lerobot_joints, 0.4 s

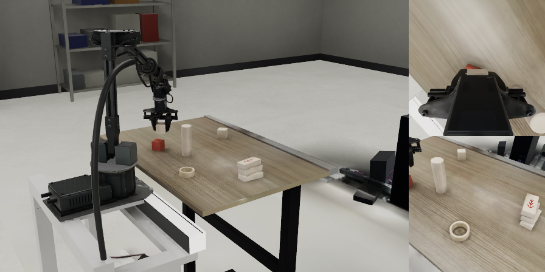R joints 37 3 29 6 45 -18, 239 197 70, 13 19 -97, 78 -63 -2, 28. Camera -418 -984 491, 54 78 -32, 82 -57 0
{"j1.pos": 37.4, "j2.pos": 2.7, "j3.pos": 29.2, "j4.pos": 6.4, "j5.pos": 45.1, "j6.pos": -17.9, "grip.pos": 50}

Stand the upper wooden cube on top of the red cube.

{"j1.pos": 39.4, "j2.pos": 0.9, "j3.pos": 32.6, "j4.pos": 4.9, "j5.pos": 41.9, "j6.pos": -14.9, "grip.pos": 0}
